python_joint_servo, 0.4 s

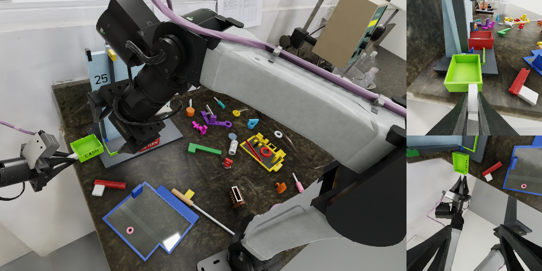R joints 33 81 81 -63 -14 95, 259 -18 259, 24 44 -87, -81 -40 -43, 65. L joints 0 120 50 16 61 51, 384 85 45, 29 -88 -38, -95 -31 -2, 12. Camera -34 6 597, 54 -41 -74, -41 -89 20
right.servo_j([0.569, 1.418, 1.420, -1.103, -0.236, 1.666])
right.gripper.move(0.065)
left.servo_j([0.006, 2.086, 0.867, 0.287, 1.073, 0.889])
left.gripper.move(0.012)

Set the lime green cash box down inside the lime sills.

right.gripper.move(0.064)
left.servo_j([0.000, 2.093, 0.853, 0.287, 1.082, 0.875])
left.gripper.move(0.000)
